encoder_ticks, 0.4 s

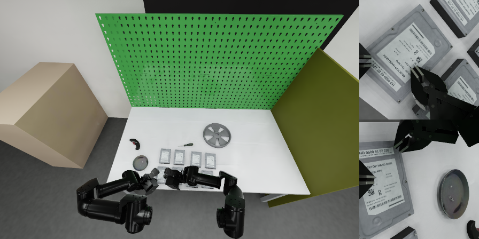R joints -39 -21 85 -104 -46 40 -9, 304 158 49, 22 70 -68, 96 -29 1, 0. L joints -26 85 -72 -133 67 35 15, 264 236 54, 28 -30 -91, -73 -69 0, 4. Camera -51 15 1299, 62 3 -79, 4 -100 0
1604,1812,3014,863,1520,2504,1944,0,1749,3014,1229,531,2811,2446,2215,4

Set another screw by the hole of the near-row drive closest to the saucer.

1608,1813,3016,865,1524,2502,1944,0,1753,3007,1225,534,2808,2444,2221,0
